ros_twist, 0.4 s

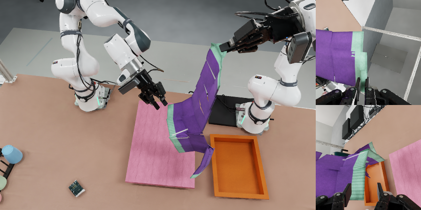R 248 -16 463, 44 67 -60, -5 -64 -76, 51. L 332 165 889, 26 -87 -41, 37 -30 88, 11. Camera 854 64 1334, -57 -9 -82, -16 99 0

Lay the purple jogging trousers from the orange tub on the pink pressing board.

right_twist: {linear: {x: 0.012, y: 0.021, z: -0.018}, angular: {x: -0.01, y: 0.00, z: 0.00}}
right_gripper: {position: 0.050}
left_twist: {linear: {x: 0.000, y: 0.000, z: 0.000}, angular: {x: 0.00, y: 0.00, z: 0.00}}
left_gripper: {position: 0.000}
